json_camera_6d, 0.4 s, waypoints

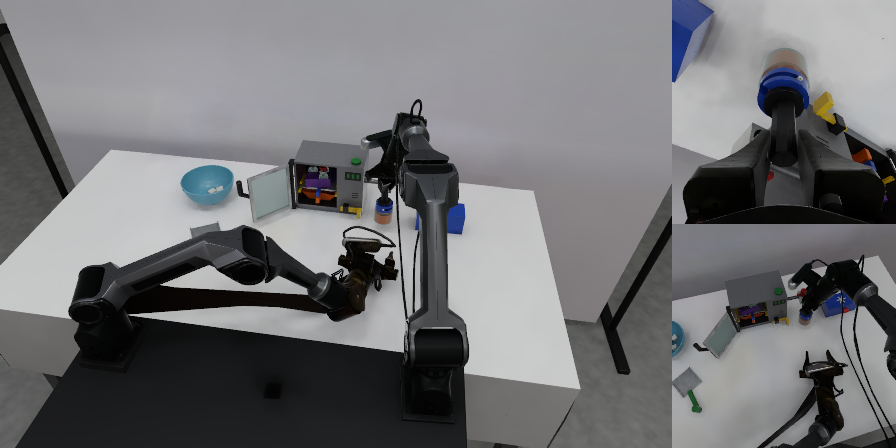R 128 -100 1264, -15 52 84, -90 28 -33, 18. L 100 72 1216, 35 -42 84, -93 -23 28, 67. Camera 888, 0 -76 -65
{"right": {"position": [0.128, -0.100, 1.264], "rotation": [0.409, 0.808, -0.424, -0.901, 0.284, -0.329], "gripper": 0.018}, "left": {"position": [0.100, 0.072, 1.216], "rotation": [-0.079, 0.876, 0.476, -0.932, -0.234, 0.276], "gripper": 0.067}}

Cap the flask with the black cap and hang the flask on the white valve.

{"right": {"position": [0.128, -0.097, 1.265], "rotation": [0.409, 0.833, -0.374, -0.902, 0.307, -0.302], "gripper": 0.000}, "left": {"position": [0.100, 0.072, 1.216], "rotation": [-0.079, 0.877, 0.474, -0.932, -0.233, 0.276], "gripper": 0.067}}
